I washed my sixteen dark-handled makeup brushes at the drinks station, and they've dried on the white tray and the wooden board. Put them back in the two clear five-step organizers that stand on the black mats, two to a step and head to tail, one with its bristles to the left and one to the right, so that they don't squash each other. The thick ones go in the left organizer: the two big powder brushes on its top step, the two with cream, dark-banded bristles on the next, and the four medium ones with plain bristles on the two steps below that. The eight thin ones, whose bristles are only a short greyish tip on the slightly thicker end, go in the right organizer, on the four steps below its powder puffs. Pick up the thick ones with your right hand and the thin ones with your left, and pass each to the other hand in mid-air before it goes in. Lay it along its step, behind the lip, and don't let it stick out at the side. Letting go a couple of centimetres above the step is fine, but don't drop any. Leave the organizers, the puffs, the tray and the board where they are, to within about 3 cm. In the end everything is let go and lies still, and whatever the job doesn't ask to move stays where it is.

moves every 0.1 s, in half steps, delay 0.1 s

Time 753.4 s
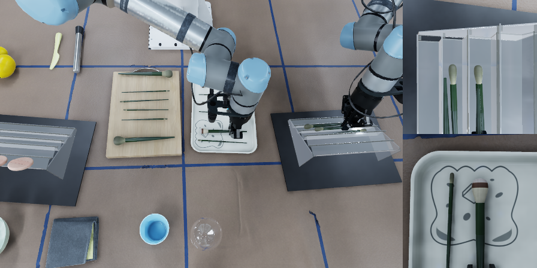C565 R538700344500600500499500600022 L628683342502597474511474404007

R500500500500500500478 L500502500500500498506
R500500500500500500478 L500494500
L500488502
R500500500500500500487 L500482502
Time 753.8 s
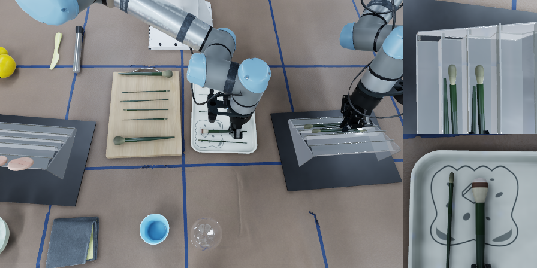C565 R539700344500600500499500600010 L628683342503597474510474404013

R500500500500500500492 L500482502
R500488500500500500492 L502476502
R498478500500500500492 L502470504
R498468500 L502464504
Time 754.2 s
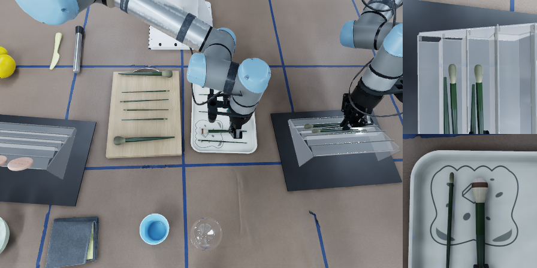C565 R539699344500600500499500600008 L628681343503597474510474404013

R496464498 L502460506
R492470496 L502464504500500502519
R492474494 L502470504500500502519
R494484496 L502480502500500500519
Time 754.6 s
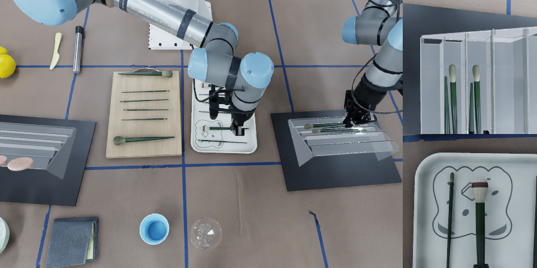C565 R539695345500600500499500600008 L628677343503597474510474404013

R494492496 L502486502500500500519
R494496496 L502492500500500500512
R492500496 L502494500
R492500496 L502496500
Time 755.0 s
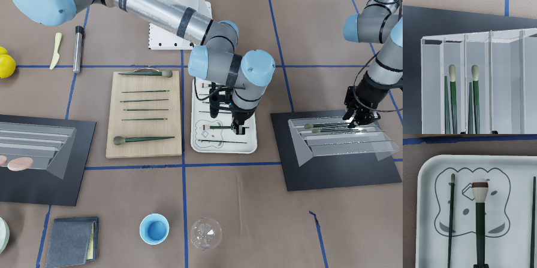C565 R539693345500600500499500600008 L628676343503597474510474404032

R492502496
R494502496
R496502498
hold
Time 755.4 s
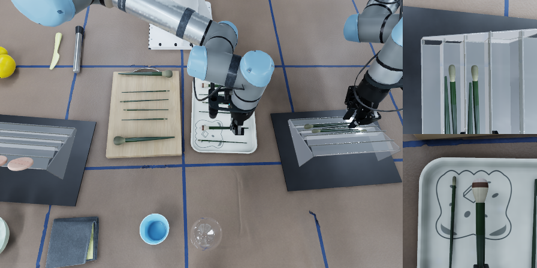C565 R538694344500600500499500600008 L628675343503597474510474404032

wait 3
R506498502500496498492
R514492507496486496492
R525484515493472490492
R539472526485454483492
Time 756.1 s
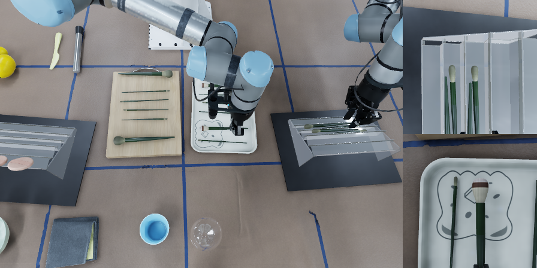C565 R539693344501600499497501600008 L628675343503597474510474404032

R550460541479436475492
R558444551471420471492
R561428561466410466492
R561410569460404466492
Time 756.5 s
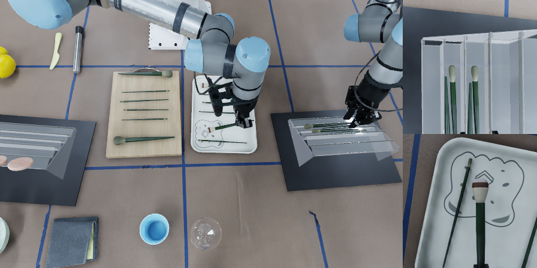C565 R544689348511599493474510596008 L628675343503597474510474404032

R556396575454402466492
R548382578450404465492
R540376580448410467492
R528374577447418469492
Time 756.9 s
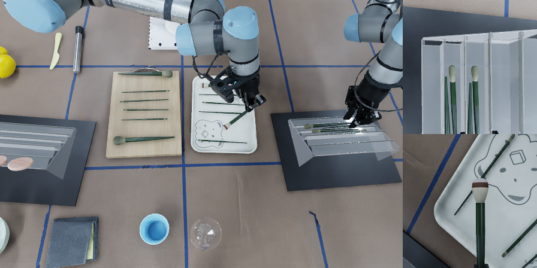C565 R551677356530594483442532575008 L628675343503597474510474404032

R519380569451430474492
R511396559459444478492
R506420544469458482492
R505446530481474489492
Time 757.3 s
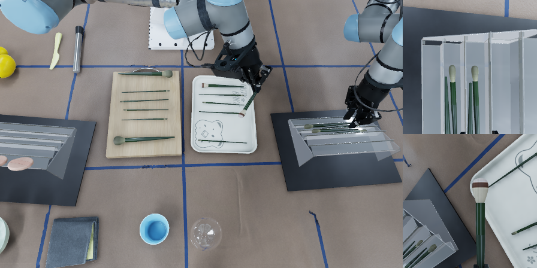C565 R553663364546585477428552546008 L628675343503597474510474404032

R503468520488484493492
R503484512494492496492
R502492508
R502496506
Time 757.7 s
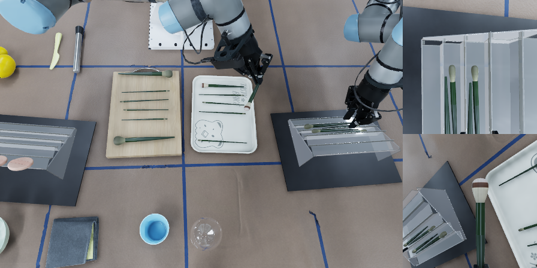C565 R553658366552582475426557536008 L628675343503597474510474404032

R502498504
R502500504
hold
hold
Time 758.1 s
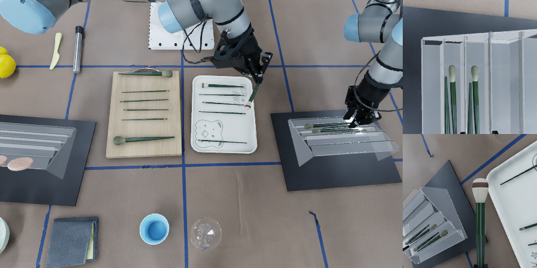C565 R554658367552582476426558535008 L628675343503597474510474404032

L498500500
L490500500502506500500
L476500499504516502500
L460502500506526502500
L444502499508538504500
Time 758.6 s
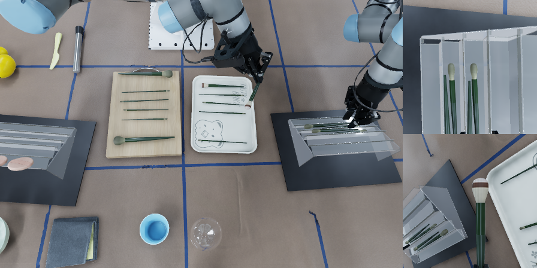C565 R554658367552582476426558535008 L627675343502597474507474404032

L428502500510550506500
L412500500510562508500
L398496501510572508500
L386492502509580510500
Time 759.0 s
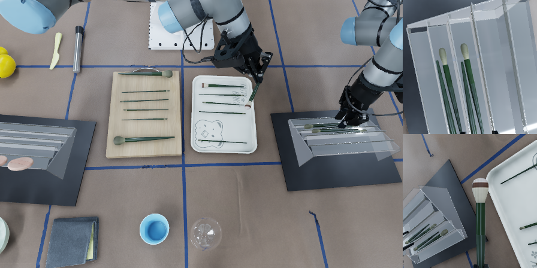C565 R554658367552582476426558535008 L619675343495597478489478403032

L376488506507588512500
L367484507505596516500
L361480511503600518500
L357474513501606520500
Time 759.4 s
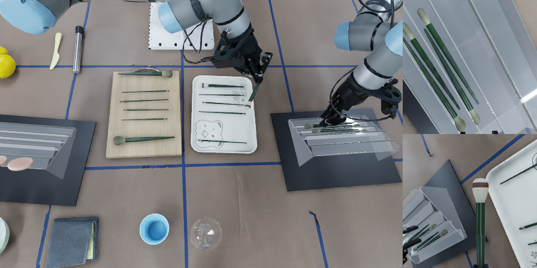C565 R554658367552582476426558535008 L604674343484598485457480412032

L355468515499608524500
L353462519495610526500
L355458521493610528500
L361452523491608530500
